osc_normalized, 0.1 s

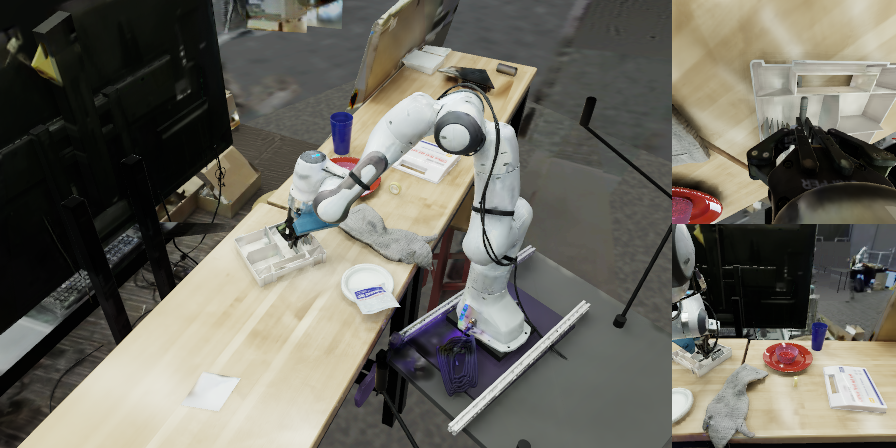R 493 332 35, 17 14 -98, 18 97 17, 11. Camera -609 1066 1231, 59 -49 -65, -64 -77 0

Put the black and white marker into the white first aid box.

[0.000, 0.000, -0.010, 0.000, 0.000, 0.000, 1.00]
